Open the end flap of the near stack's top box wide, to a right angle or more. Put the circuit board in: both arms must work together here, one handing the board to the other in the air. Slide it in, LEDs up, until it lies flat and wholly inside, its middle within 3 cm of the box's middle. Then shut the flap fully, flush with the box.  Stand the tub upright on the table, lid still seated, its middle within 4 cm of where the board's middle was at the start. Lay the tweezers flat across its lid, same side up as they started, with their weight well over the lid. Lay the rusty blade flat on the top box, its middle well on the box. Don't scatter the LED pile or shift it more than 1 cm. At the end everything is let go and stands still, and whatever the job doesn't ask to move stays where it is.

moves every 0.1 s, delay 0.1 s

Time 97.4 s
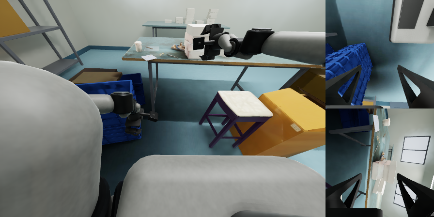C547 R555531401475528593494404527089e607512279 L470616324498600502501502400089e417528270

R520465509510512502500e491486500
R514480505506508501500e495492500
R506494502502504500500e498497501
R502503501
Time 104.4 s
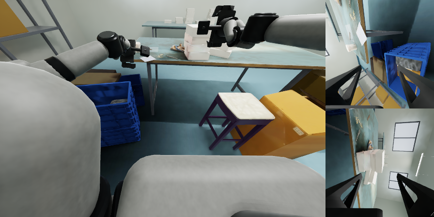C546 R557520402485518597498402518089e602506277 L457557400500571571499571429089e421534284

B518494500
B518494500
B518494500
B518494501
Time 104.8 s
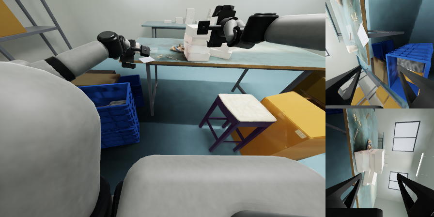C546 R557520403486518597498402518089e602506279 L457557402501571571499571429089e421534286

B518493501
B518493500
B518493500
B519494500
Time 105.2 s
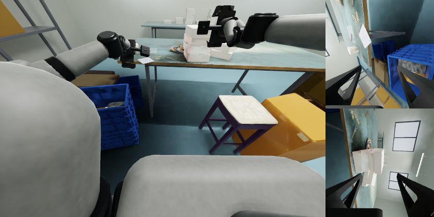C547 R558521402486518597498402518089e603507277 L457559400501571571499571429089e422535284

B519494501
B519494501
B518494500
B518494500
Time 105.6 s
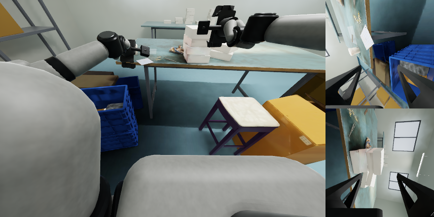C546 R560520405485518597497402518089e605506281 L460557403500571571499571429089e425534287

B518494500
B518494500
B518494501
B518493501
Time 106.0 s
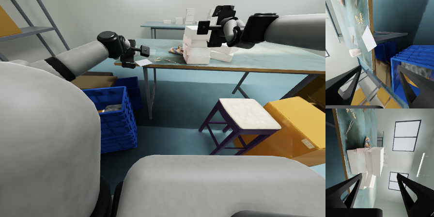C546 R561519398486518597498402518089e606506274 L460557397500571571499571429089e425534281

B518493500
B518493500
B518494500
B518494500
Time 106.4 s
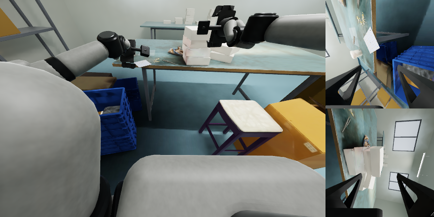C547 R556522403486518597498402518089e600509278 L455560402501571571499571429089e419536286

B518494500
B518494501
B518494501
B518494500
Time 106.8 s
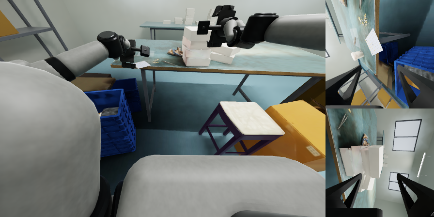C547 R558522402486518597498402518089e602508277 L457559401501571571499571429089e421536285

B518494500
B518494500
B518493500
B518493501
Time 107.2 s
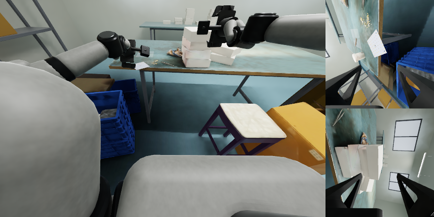C546 R556518404486518597498402518089e601505279 L456556403501571571499571429089e420532287

B518493501
B518494501
B518494500
B518494500
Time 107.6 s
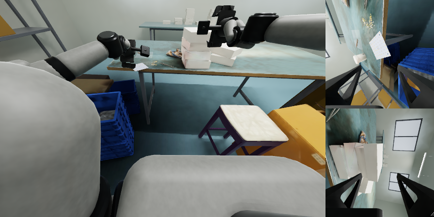C547 R562516401486518597498402518089e605503276 L461554400501571571499571429089e424530285

B518494500
B518494500
B519494501
B519494501
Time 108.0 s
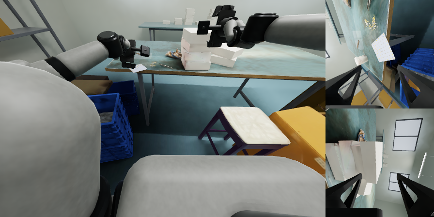C546 R558518403485518597498402518089e603505279 L458556402500571571499571429089e422532286

B519494500
B518493500
B513495500
B508496500
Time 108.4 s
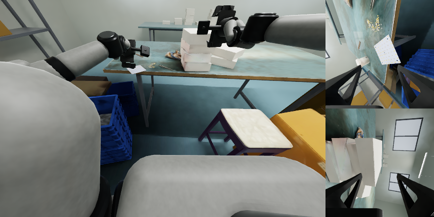C547 R558520402485518597497402518089e603506277 L457557400500571571499571429089e422534284

hold
hold
hold
hold
R499507503 L499504497504500500460
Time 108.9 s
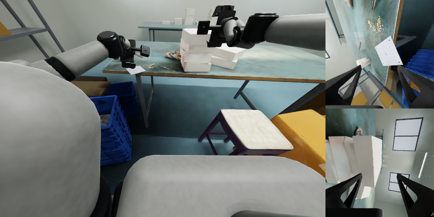C547 R558519401486518597498402518089e602505277 L457556400501571571499571429089e421533284

R498514507500502500500 L497508495508501500460
R497518509 L496512493508501499460
R495518508500502499500 L492512493508500499475
R497512509 L495510493509501499491
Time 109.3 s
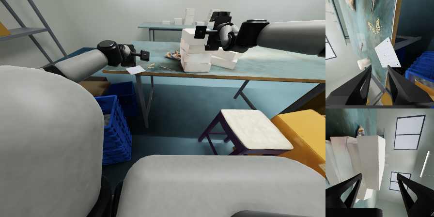C547 R557524403488519597499402519089e601507280 L457559399503563577498577437034e418536281

R496508510501502499500 L496511493508501499500
R497504510 L495512493508501500500
R496501510 L497510493508502500500
R500493506 L498510493508502499500
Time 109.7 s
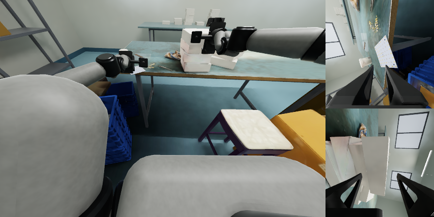C547 R556528407491520598499402520089e599509283 L456564396505552585497585448028e415539276

R501487502 L497510493508501499500
R501486500 L497511492508502500500
R500484500 L498510492509502500500
R501490498 L497509491509502499500
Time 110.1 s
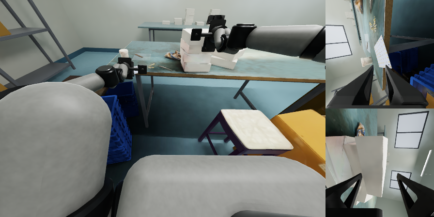C547 R556526408491519598499402519089e598509284 L455567394507542590497591458028e413542272

R500496497 L499508490509502499500
R500497496 L498506488509502500500
R498496495 L499504487509502500500
R499496493 L498503488509502500500
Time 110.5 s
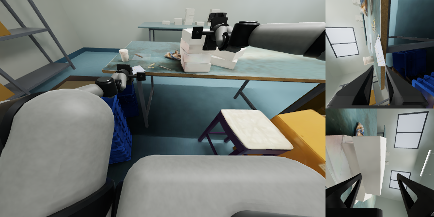C547 R556525407491520598498402520089e599508283 L454570390510528595497596472028e411543268

R499494491 L499503488508502499500
R501493491 L499503492504501499500
R502493491 L500501497
R500501495 L501497499
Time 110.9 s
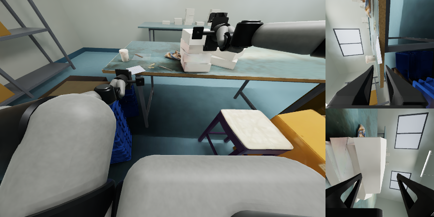C547 R556524404490520597498402520089e600507281 L454571387512522597497598479028e410544265

R499508498 L501497499
R499511502 L501497499
R500513503 L501498499
R499508508 L501498500
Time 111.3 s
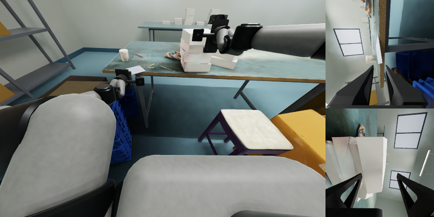C547 R556527403490519598499402519089e600508281 L454571387512521597497598479028e410543265

R499501513 Le501494502
R499491508 Le501494502
R498483502 L498498501
R499485494 L498498501
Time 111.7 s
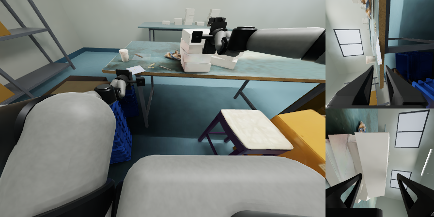C547 R557527406492520598499402520089e599509283 L455571386513521597498598479028e410542266

R499488488
R501492485
R501492486
R503488489
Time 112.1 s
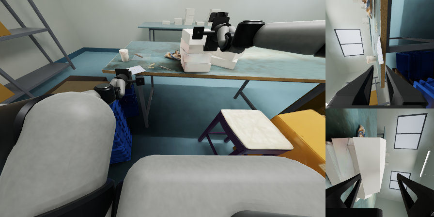C547 R556523401490519598498402519089e601506279 L454570386512521597497598479028e410542266

R503487490
R502483492
R502482494
R501481496
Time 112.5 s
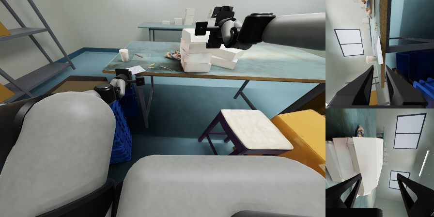C547 R557519398490519598498402519089e602504276 L454570386512521597497598479028e410542266

R501480498
R499480500
R497483501
R498485504
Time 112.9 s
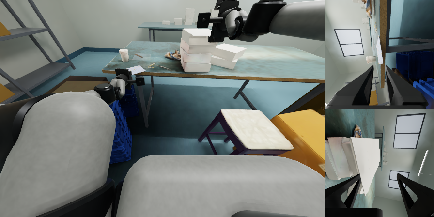C547 R557512398491519598498402519089e601502275 L454570386512521597497598479028e410542266

R497485505
R498485507
R497485508
R497488510
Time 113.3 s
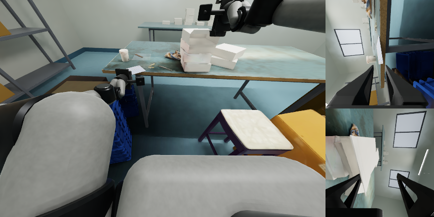C547 R558508401492520598499402520089e600501276 L454570386512521597497598479028e410542266

R496491509
R497494507
R497496501
R498496497
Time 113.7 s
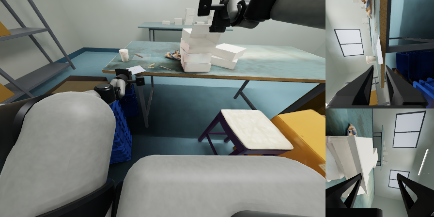C547 R557506403492519598499402519089e599501277 L454570386512521597497598479028e410542266

R499496495
R500496494
R501496494
R501498494
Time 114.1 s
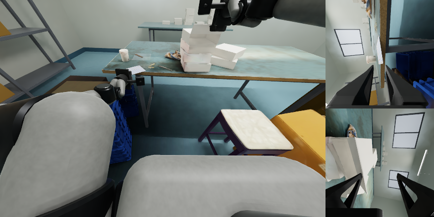C547 R557504401491518598498402518089e599500276 L454570386512521597497598479028e410542266

R500500496
hold
hold
hold
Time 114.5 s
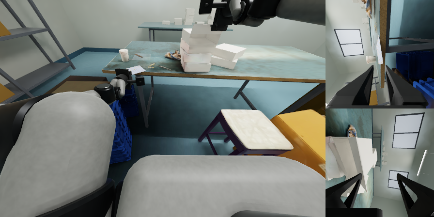C547 R557504400491519598498402518089e600500275 L454570386512521597497598479028e410542266

hold
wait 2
R497504496500496501495 L499504504505500500500
R494508493501491501495 L499507509510500499500
R496509492501490500492 L502513509511500498500
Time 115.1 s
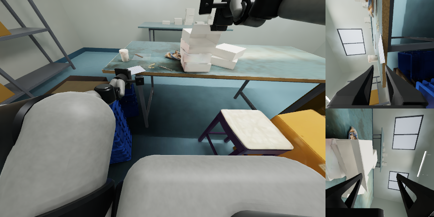C547 R555504399486518597498402518086e600500274 L453570388511515598497599485028e411544266

R499511492500491500492 L505513508511501497500
R497508491500491500492 L505508509509501498500
R496507491501490500492 L503506511506501499500e510534502
R496507491501490500492 L504500512503501499500e509530501
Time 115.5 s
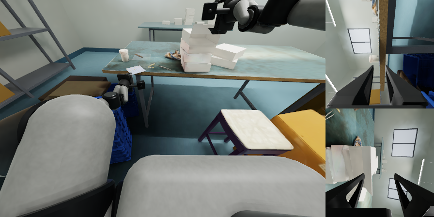C547 R553508395472518594496402517074e604501270 L453573392512501599498600499028e414555269

R497508492501491500492 L504505510
R497506492501490500492 L505507509
R498507492501490499492 L503501510
R499507492501491499492 L505498511e508514505
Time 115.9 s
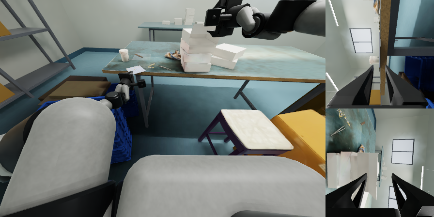C547 R551512391458518589494402517061e606503268 L453574396511500599500600500028e417563270

R500505493502491500492 L505498511e509516505
R499505493502491500492 L503501506500500500495
R499507493501491500492 L502506501499500500495
R498507492501491500492 L502504500499501500492
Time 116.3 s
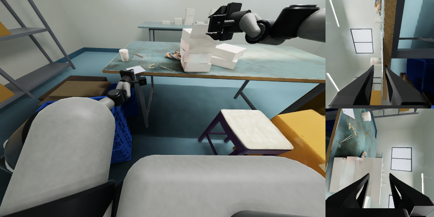C547 R548515387445518581492402515047e608504267 L455572399512499599499600501023e419566272

R498506493502491500492 L501504499499501500492
R499507493502491499492 L501503499499500500492e503510497
R499507493501491499492 L501503499499500500493e503511496
R497507492501490500492 L503499499500501499494
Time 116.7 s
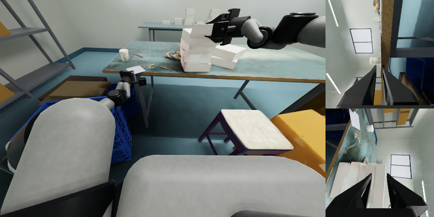C547 R546518383434517573490401513034e609506267 L454574399511500599499600500011e419567271

R495507492501490500493 L502495499500501500495
R496509492501491500500 L500490499500500500495
R496508492501491500500 L499488498
R496508492501490499500 L496486498
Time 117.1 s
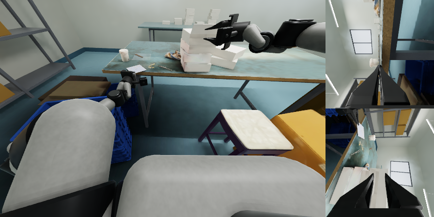C547 R545521379424516563489401511028e609508269 L456572399514500599500600500001e419568271

R496508492501490499500 L494486499
R496509492501490500500 L495487499
R495509492501490500500 L495485499
R495509492501490500500 L495488499
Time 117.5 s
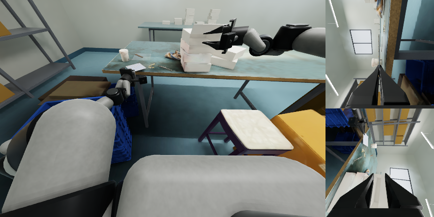C547 R543524375416516552487401509028e609511271 L456569398514501599500600499001e418566270

R495508492501490500500 L495492500e500503498
R496508493501491500500 L495495501e501505498
R497508494501493500500 L497497500
R497507495500494500500
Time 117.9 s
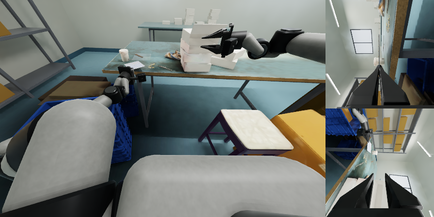C547 R541527371410515541486401506028e609514275 L455567398513500599500600500001e418566270

R498504498500496500500 L499498500
R499503499501497499500 L498497500
R499504498501497499500 L499498500
R499505497500496500500
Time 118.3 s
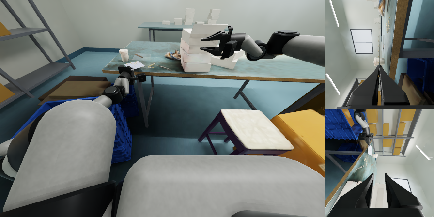C547 R540527370408515537486401506028e609515276 L455566398513500599500600500001e418566270

R499505497500496500500
R499505497501496499500
R499503499
hold
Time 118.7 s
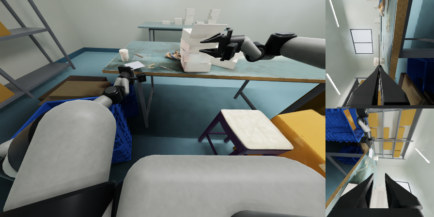C547 R539529368406515531486401505028e608516277 L455567398513500599499600500001e418566270

hold
hold
hold
hold
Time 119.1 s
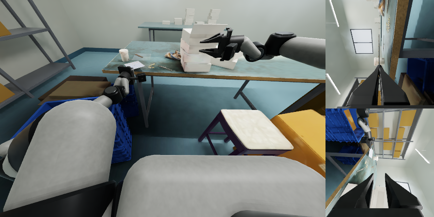C547 R539529368406515531485401505028e608517278 L455566398512500599499600500001e418566270

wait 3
L505497500500502500500e500498501
L520490500500508499500e499494504
L541480499500516499500e499487508
L560467494500524499500e498479512
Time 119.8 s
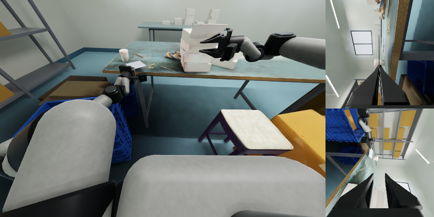C547 R539529368406515531485401504028e608517278 L462564398522500598501600499001e418564271

L570459486501528499500e498474513
L575454476501531499500e498471514
L573455467501532500500e498469512
L566456460502531502500e499468510
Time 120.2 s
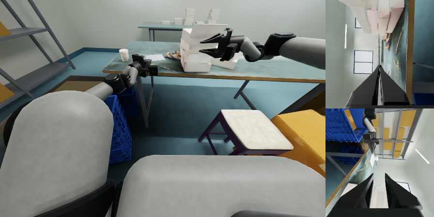C547 R539529368406515531485401504028e608517278 L488550391556499583503600499001e417557276

L557461456502529502500e499470508
L545467457502525502500e499474506
L532476464501519502500e500479503
L519486477500511502500e499486501
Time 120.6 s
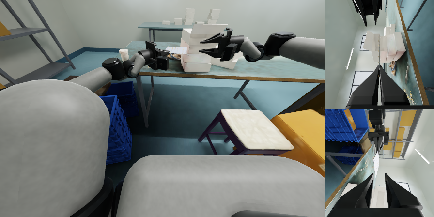C547 R539529368406515531485401504028e608517278 L511534373584499554501600500001e417546279

L507495490500505501500e499493500
L502500496
L500502498
hold
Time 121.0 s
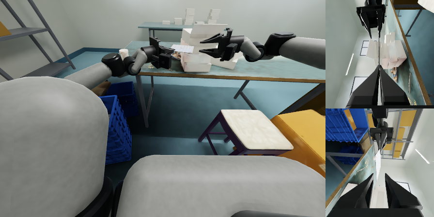C547 R539529368406515531485401504028e608517278 L513533370586499551500600501001e418544279

hold
hold
hold
hold
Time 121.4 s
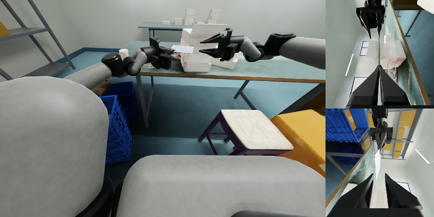C547 R539529368406515531485401504028e608517278 L513533370587500550500600500001e417544279

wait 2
R498503502501499504500
R496506503502499507500 L500500499
R494512504501499507500
R494512505501499507500
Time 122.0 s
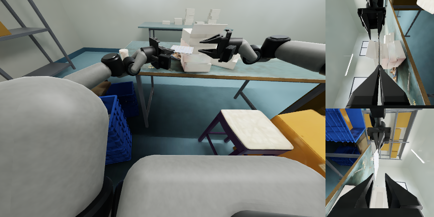C547 R539530369405509530491400502028e608520280 L513533370587500550500600500001e417544279

R492507505502498507500
R492506505502499506500e501524508
R492506504500500503500e503521504
R491509501
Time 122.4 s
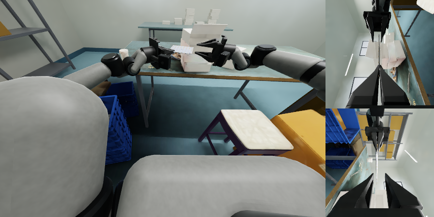C547 R536532371404499528501400498028e608527283 L513533370587500550500600500001e417544279

R492506501
R495501501
R495500501
R494499501e501509501
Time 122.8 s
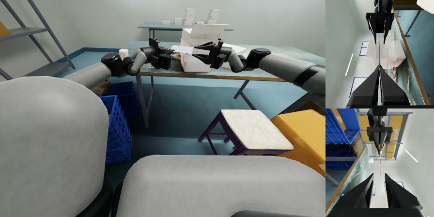C547 R534534371404499528501400500028e608530284 L513533370587500550500600500001e417544279

R493498502e501511501
R494499502
R496504501499500500495
R497501500499500500495
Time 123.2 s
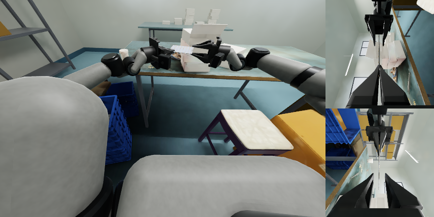C547 R532533371404499528500400499026e608532284 L513533370587500550500600500001e417544279

R498500500499500500492
R498500500500501500492
R499500501500501500492
R499500500499500500493
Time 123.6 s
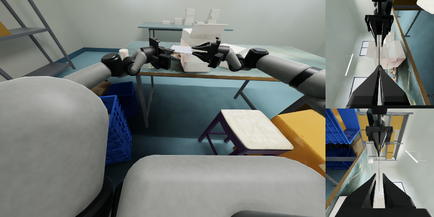C547 R531533371404499528500400499015e608532284 L513533370587500550500600500001e417544279

R500501501499500500494
R501500501500501500495
R500500500500500500495
R499500500500500500495
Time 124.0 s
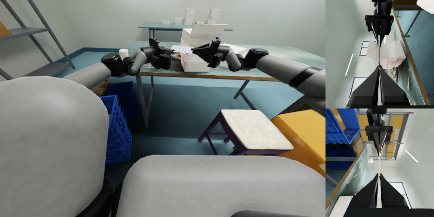C547 R531533372404499528501400499003e608532284 L513533370587500550500600500001e417544279

hold
hold
hold
R500500500500500500506
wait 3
R501500500 L500500500500500500520
L500500501500500500520
R507499502500508500500 L494499497500500500540
